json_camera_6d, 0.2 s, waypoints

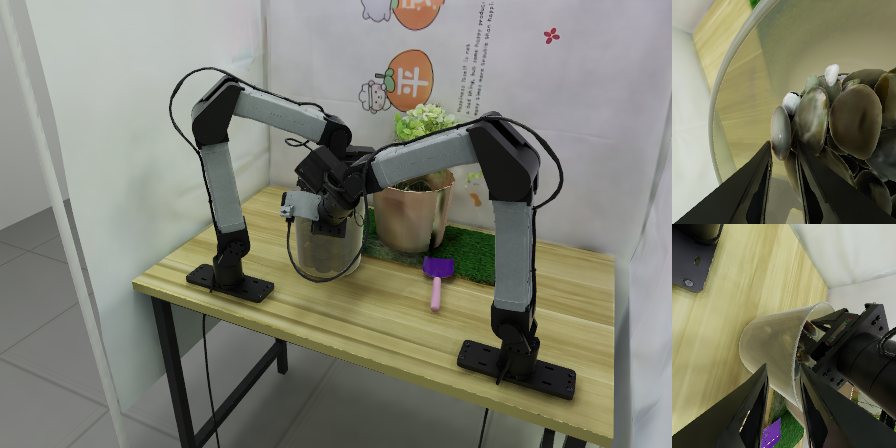R -30 -2 1127, -24 26 93, 9 -95 29, 35. L -53 -28 1247, -24 56 80, 69 68 -27, 28. Camera 676, 0 -88 -47
{"right": {"position": [-0.030, -0.002, 1.127], "rotation": [-0.966, -0.154, -0.209, 0.089, -0.953, 0.288], "gripper": 0.035}, "left": {"position": [-0.053, -0.028, 1.247], "rotation": [0.689, -0.483, 0.540, 0.685, 0.677, -0.268], "gripper": 0.028}}

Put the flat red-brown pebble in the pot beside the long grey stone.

{"right": {"position": [-0.034, -0.006, 1.128], "rotation": [-0.963, -0.169, -0.211, 0.102, -0.951, 0.293], "gripper": 0.034}, "left": {"position": [-0.059, -0.025, 1.251], "rotation": [0.695, -0.473, 0.542, 0.677, 0.684, -0.272], "gripper": 0.027}}
